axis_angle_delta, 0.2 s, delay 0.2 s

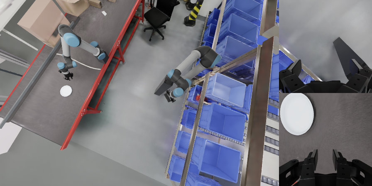R 561 -780 223, 35 -12 -93, -91 17 -37, 28. L 331 602 465, -2 2 -100, -66 -75 0, 85. Camera 607 346 1514, -18 -7 -98, -38 93 0

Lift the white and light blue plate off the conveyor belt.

right position: 8.8 -7.0 -10.2; rotation: 0.06 -0.35 -0.93 17.1
left position: 0.0 0.0 0.0
